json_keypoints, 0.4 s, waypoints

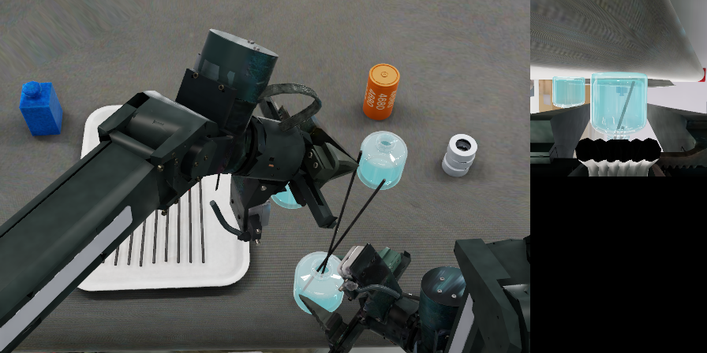R 385 -81 43, 58 77 -28, -80 60 -2, 68. L 397 -90 297, 26 -76 -60, -93 -36 5, 2. Camera -3 -9 879, 55 1 -83, 1 -100 0
{"right": {"points": [315.7, -172.9, 76.1, 420.2, -106.7, 43.8, 349.6, -54.5, 42.2]}, "left": {"points": [366.3, 0.4, 369.5, 386.6, -94.3, 297.7, 407.3, -86.4, 296.6]}}

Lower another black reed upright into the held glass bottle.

{"right": {"points": [314.7, -172.5, 75.4, 413.9, -103.3, 40.6, 353.5, -58.1, 40.1]}, "left": {"points": [364.3, 4.9, 319.0, 386.8, -89.2, 247.3, 405.5, -82.0, 246.5]}}
